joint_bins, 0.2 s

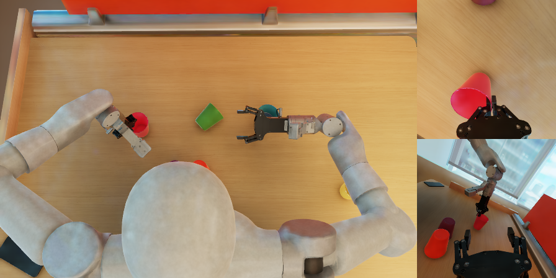R joints 24 54 -45 -77 49 -49 69, 368 -133 248, 1 100 0, 87 -1 50, 70. L joints -78 52 107 -92 10 -3 -56, 412 236 80, 9 -10 -99, -70 70 -14, 2. Camera 15 -26 1257, 29 -1 -96, -1 -100 0

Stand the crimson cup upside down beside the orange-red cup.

128 128 128 128 128 128 128 254 125 139 123 113 126 123 135 0
